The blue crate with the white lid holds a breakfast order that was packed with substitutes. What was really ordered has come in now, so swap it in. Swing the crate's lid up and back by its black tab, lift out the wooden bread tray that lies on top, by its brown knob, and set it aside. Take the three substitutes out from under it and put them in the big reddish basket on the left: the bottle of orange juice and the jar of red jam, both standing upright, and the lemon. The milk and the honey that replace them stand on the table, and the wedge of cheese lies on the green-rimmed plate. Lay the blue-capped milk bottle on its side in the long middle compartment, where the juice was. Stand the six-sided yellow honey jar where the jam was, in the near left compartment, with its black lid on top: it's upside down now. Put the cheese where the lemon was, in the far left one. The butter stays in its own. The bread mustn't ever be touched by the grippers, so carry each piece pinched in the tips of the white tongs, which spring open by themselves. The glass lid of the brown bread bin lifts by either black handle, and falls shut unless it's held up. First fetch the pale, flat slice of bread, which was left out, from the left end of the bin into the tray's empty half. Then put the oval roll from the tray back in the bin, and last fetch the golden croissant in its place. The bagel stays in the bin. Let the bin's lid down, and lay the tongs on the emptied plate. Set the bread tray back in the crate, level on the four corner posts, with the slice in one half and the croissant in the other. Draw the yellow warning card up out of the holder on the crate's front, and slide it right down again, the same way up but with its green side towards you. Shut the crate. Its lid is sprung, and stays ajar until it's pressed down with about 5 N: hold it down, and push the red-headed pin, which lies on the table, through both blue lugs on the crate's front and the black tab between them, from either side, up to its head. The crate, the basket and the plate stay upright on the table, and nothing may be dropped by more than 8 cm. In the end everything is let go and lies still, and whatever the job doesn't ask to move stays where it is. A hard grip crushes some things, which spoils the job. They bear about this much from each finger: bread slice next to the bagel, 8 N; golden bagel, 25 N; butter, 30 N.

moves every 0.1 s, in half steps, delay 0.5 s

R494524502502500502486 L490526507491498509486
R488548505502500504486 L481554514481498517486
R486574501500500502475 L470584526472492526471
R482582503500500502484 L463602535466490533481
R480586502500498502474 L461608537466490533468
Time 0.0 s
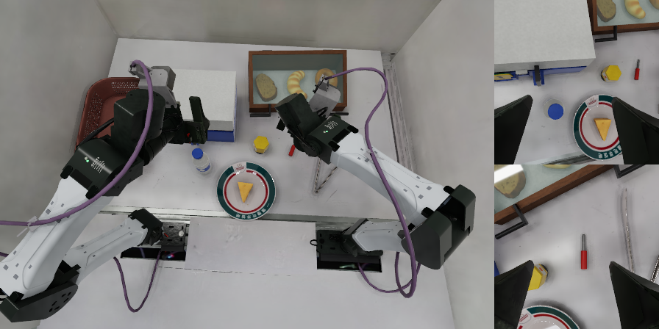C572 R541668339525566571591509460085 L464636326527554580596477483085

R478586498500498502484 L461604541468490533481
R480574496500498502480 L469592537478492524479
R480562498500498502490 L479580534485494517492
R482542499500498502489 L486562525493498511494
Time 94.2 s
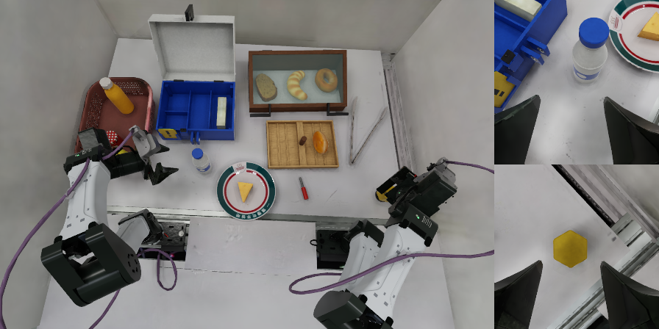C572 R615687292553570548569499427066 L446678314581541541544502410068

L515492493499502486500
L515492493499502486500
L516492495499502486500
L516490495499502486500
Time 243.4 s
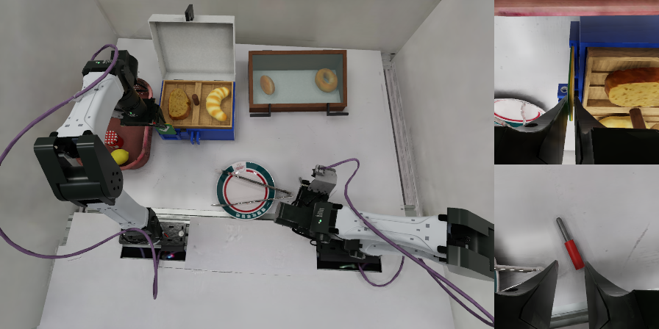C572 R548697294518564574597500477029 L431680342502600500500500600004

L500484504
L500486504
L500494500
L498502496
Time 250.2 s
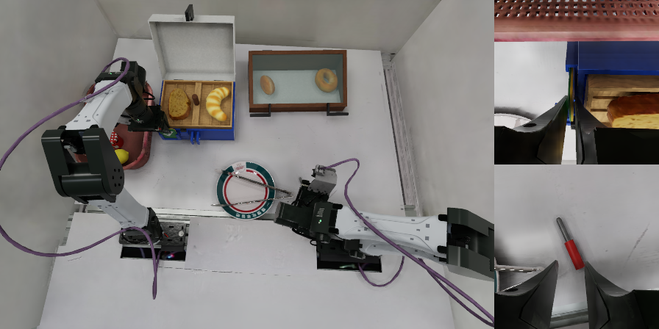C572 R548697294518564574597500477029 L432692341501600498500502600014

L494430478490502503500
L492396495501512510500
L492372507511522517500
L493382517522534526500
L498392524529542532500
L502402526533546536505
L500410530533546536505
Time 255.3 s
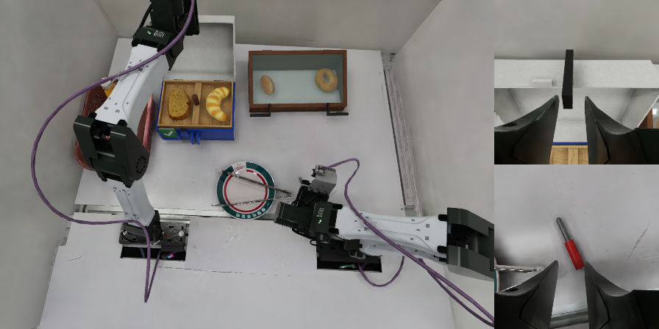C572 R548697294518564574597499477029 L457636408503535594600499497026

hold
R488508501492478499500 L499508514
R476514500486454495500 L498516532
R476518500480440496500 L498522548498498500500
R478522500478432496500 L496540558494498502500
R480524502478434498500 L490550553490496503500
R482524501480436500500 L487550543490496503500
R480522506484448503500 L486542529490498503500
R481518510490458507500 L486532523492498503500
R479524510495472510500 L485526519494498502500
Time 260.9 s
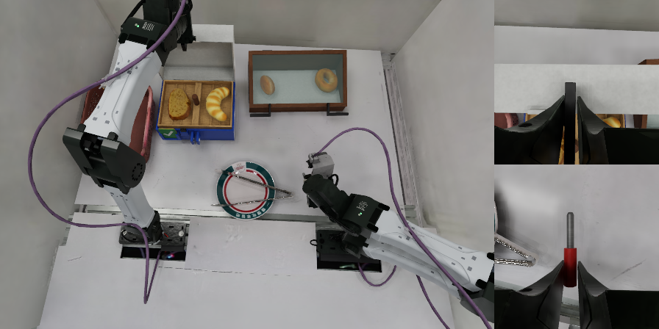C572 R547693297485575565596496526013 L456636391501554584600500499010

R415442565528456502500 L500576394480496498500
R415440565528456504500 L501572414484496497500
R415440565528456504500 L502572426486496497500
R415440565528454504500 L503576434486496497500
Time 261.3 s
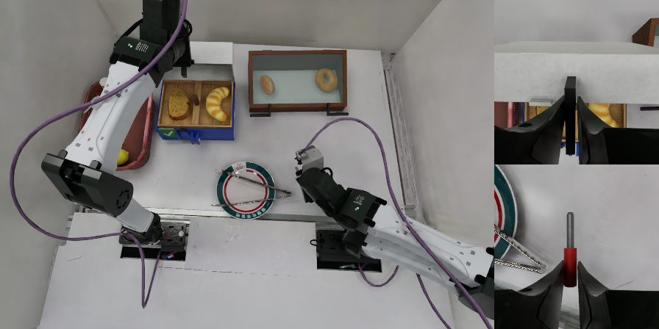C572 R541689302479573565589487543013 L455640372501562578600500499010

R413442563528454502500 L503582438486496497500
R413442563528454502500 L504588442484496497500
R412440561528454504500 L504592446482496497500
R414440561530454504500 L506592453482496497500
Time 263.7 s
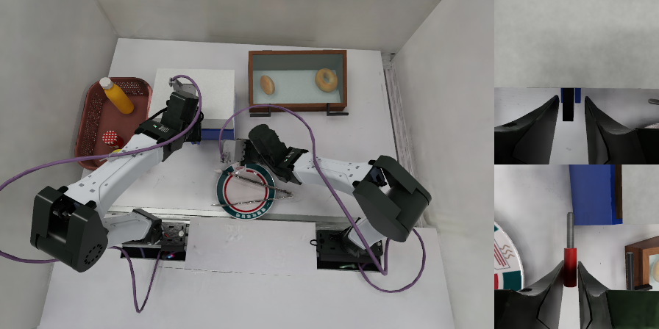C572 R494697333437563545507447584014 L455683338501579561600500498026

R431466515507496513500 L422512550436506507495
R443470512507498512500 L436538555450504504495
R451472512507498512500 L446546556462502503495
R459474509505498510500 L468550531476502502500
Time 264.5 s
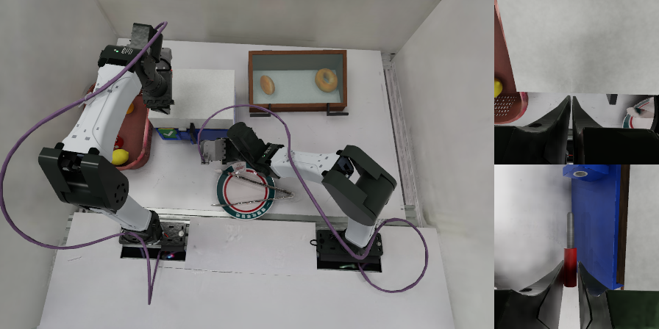C572 R479699335433561542502444583014 L438668353500596529600500501000

R468474506505500510500 L494532476486502501500
R474476506505500510500 L492522481488502501500
R484484505503500508500 L492522481488500501500
R492492507 L492522481488500501500
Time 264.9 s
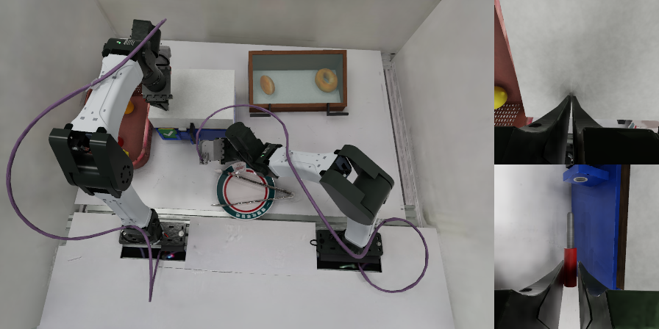C572 R478698335433561542501444583014 L437673356500597525600500500000

R496494506 L492522481488500501500
R496496504 L494522480488500501500
R498496504 L494520480490500501500
R500498502 L495516482490500501500
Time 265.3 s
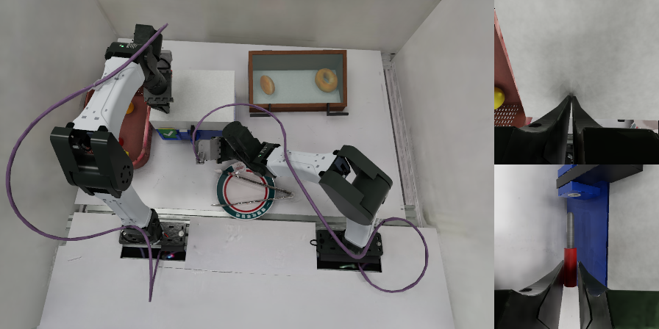C572 R475696336431559543502443582014 L437674355500597525600500500000

L495516482490500501500
L495516482490500501500
L495516482488500501500
L495516482490500503500
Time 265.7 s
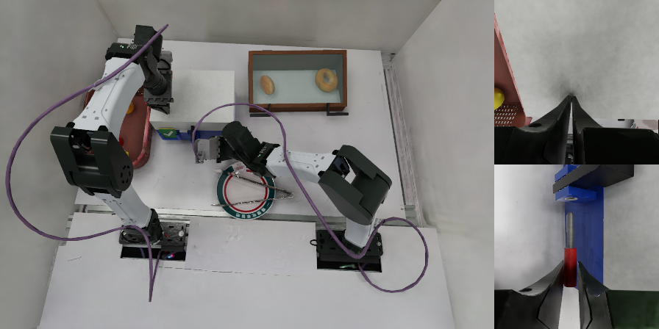C572 R475695336430557543503443582014 L437675355500597525600500500000

L495516482490500503500
L495516482490500503500
L495516482488500503500
L495516482488500503500
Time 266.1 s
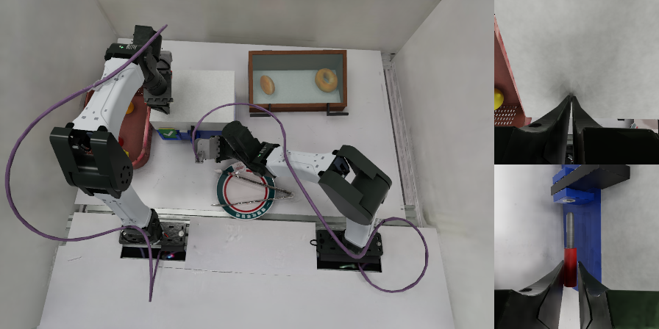C572 R474695336430557543504442582014 L437675355501597525600499500000

L495516482488500503500
R498502500500500498490 L497516482488500503500
R496504500 L497516482488500503500
R492504501 L497516482488500503500
R488504501 L497516482488500503500
R486502501 L495516482488500503500
R484500499 L497516482488500503500
R488500497 L497516482488500503500
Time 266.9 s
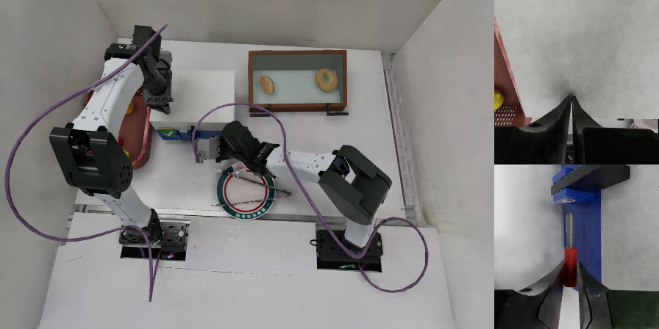C572 R474695336430557543504442582013 L437675355501597525600499500000

R492500495 L495516482488500503500
R493502492 L497516482488500503500
R493500492 L497516482488500503500
R493502492 L497516482488500503500
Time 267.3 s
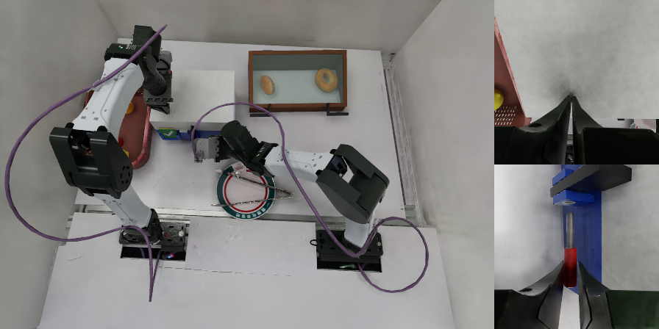C572 R473696337430557544504442582013 L437675355501597525600499500000

R493502492 L495516482488500503500
R498504494 L497516482488500503500
R502506496 L497516482488500503500
R504506498 L497516482488500503500
R504504500 L497516482488500503500
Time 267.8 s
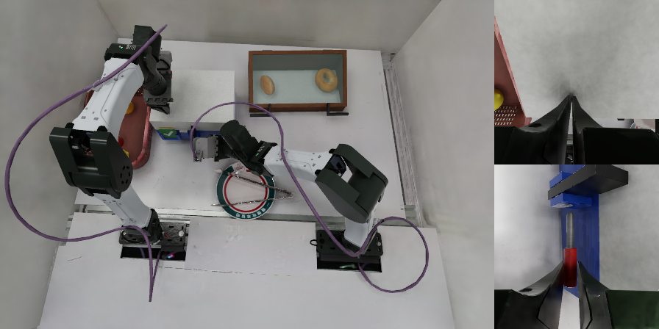C572 R473695337430557544504442581013 L437675355501597525600499500000

L495516482490500503500
L495516482488500503500
L497516482488500503500
L497516482488500503500
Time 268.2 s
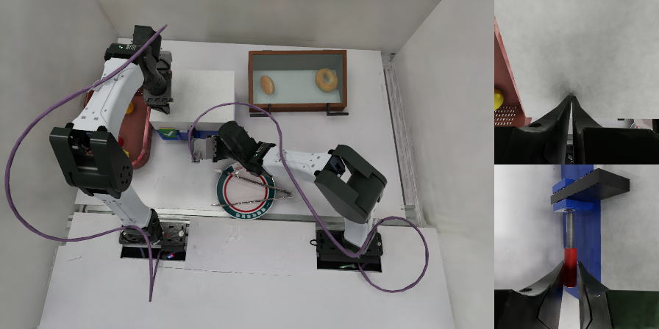C572 R472696336430557543503442582013 L437675355501597525600499500000

L497516482488500503500
R498500500 L497516482488500503500
L497516482488500503500
R496500500 L495516482488500503500
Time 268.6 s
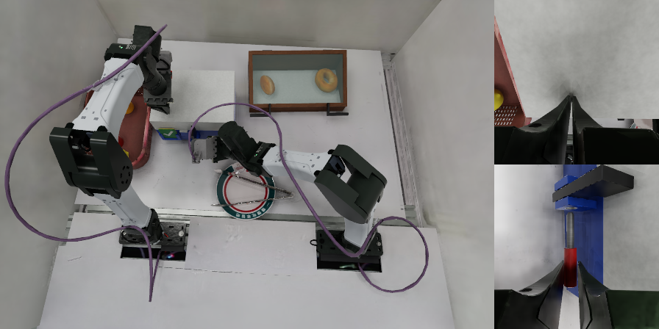C572 R472696336431558543503443582013 L437675355501597525600499500000

R494500500 L497516482488500503500
R492500501 L497516482488500503500
R492500499 L495516482488500503500
R492500497 L497516482488500503500
R492500497 L497516482488500503500
R492500497 L497516482488500503500
R492500497 L495516482488500503500
R494502496 L497516482488500503500
R494500496 L497516482488500503500
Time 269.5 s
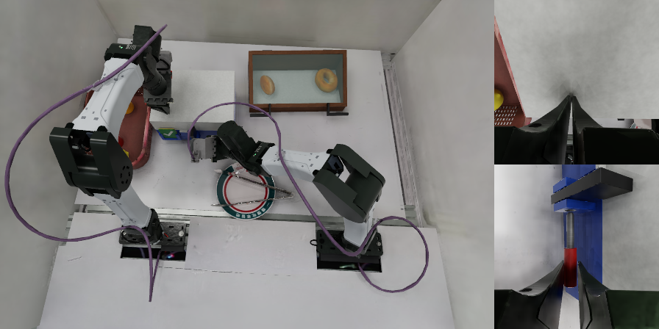C572 R471696337431558543503443582013 L437675355501597525600499500000

R496500496 L497516482488500503500
L495516482488500503500
L495516482488500503500
L497516482488500503500
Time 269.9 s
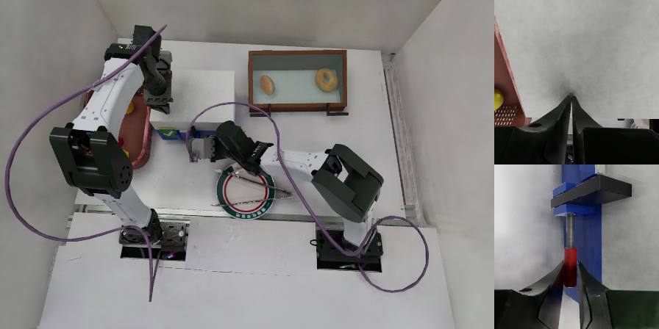C572 R470696337431557543503442582013 L437675355501597525600499500000

L497516482488500503500
L497516482488500503500
L497516482488500503500
L497516482488500503500
L497516482488500503500
L497516482488500503500
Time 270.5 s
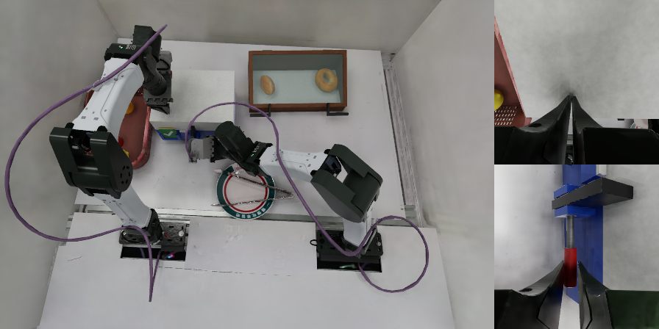C572 R470696337431558544503442582013 L437675355501597525600499500000

L497516482488500503500
L497516482488500503500
L495516482488500503500
R498500500500500500504 L495516482488500503500
R494502500 L497516482488500503500
R490502501 L497516482488500503500
R488502501 L497516482488500503500
R486502501 L497516482488500503500
R484502499498502500500 L497516482488500503500
R482502499 L497516482488500503500
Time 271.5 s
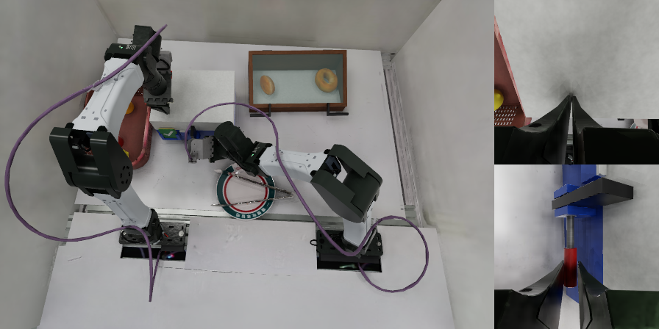C572 R470696337431558544503442582013 L437675355501597525600499500000

R482502499 L497516482488500503500
R482502499 L497516482488500503500
R482502499 L495516482488500503500
R480502500 L497516482488500503500
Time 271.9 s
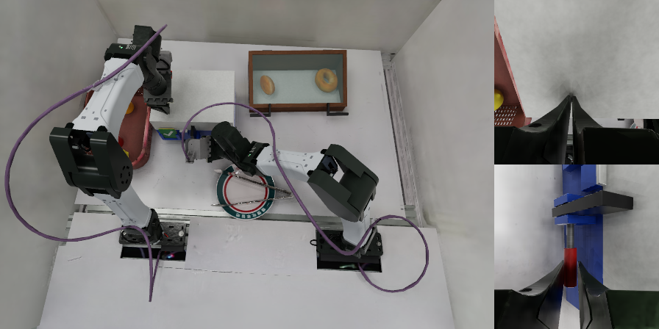C572 R467696337431557544504442582014 L437675355501597525600499500000

R478500502 L497516482488500503500
R484500501 L497516482488500503500
R494500500 L497516482488500503500
R494500500 L497516482488500503500
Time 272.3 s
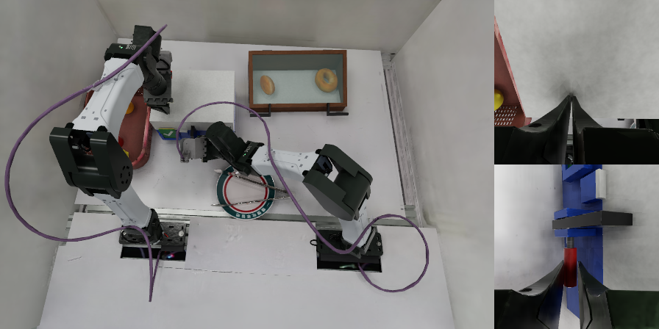C572 R464696337431557544504443582013 L437675355501597525600499500000

R494500500 L495516482488500503500
R494500500 L497516482488500503500
R494500500 L497516482488500503500
R494500500 L497516482488500503500
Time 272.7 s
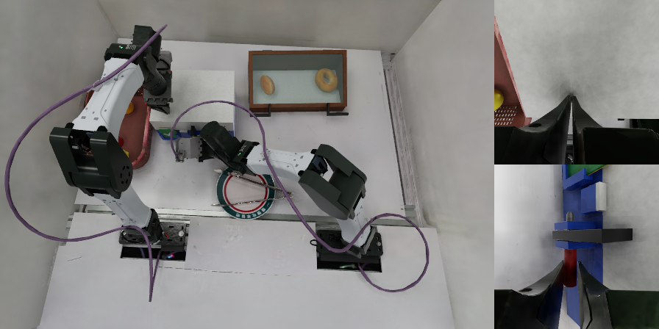C572 R462696337432559544504443582014 L437675355501597525600499500000

R494500500 L497516482488500503500
R494500500 L497516482488500503500
R494500500 L497516482488500503500
R496498500 L497516482488500503500
R496498500 L497516482488500503500
R496498500 L497516482488500503500
R496498500 L497516482488500503500
R496498500 L497516482488500503500
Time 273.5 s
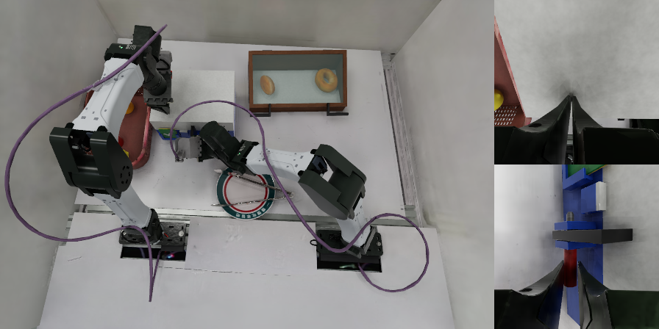C572 R462696337432559544504443582013 L436675355501597525600499500000

R496498500 L495516482488500503500
R496498500 L495516482488500503500
R496498500 L496500472484500503500
R496498500 L495486462480500504500
R496498500 L491466459482502503515
R496498500 L487446459484502501515
R496498500502498502516 L484434469494500500531
R496498500502498502516 L480424479502500500520
R498498498500498502514 L482426475504500500533
R506496500 L484422471506502500521
R517482489498502496500 L486414471510502499534
R528468476497504492500 L486406471512502499521
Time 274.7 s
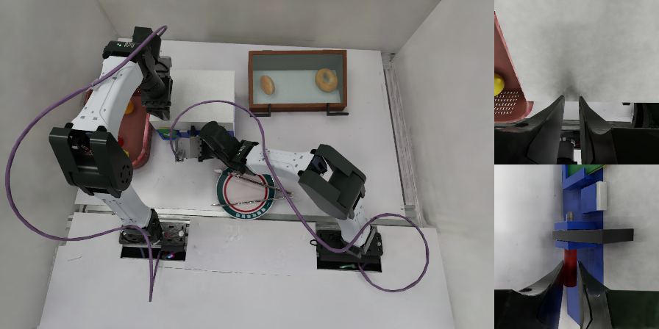C572 R461696337432558544504443582015 L435672349500599515600500499019

R545444458497504492511 L486408481516500499528
R560422443497502492511 L489414489518498499515
R588414439498502494528 L493434492516498499510
R606424444497504492521 L500448496514500499500
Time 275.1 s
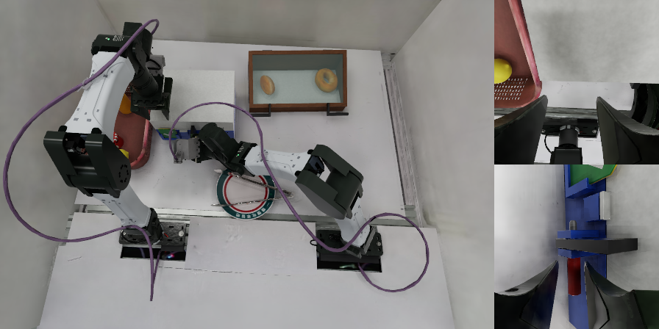C572 R459697336430557543504443582029 L431667345499599512600501499058

R618446447497506488532 L502456498512500499500
R616464449495506486519 L504458500514500499500
R599478460495506486521 L504458500514500499500
R582486472497506488509 L504458502514500499500
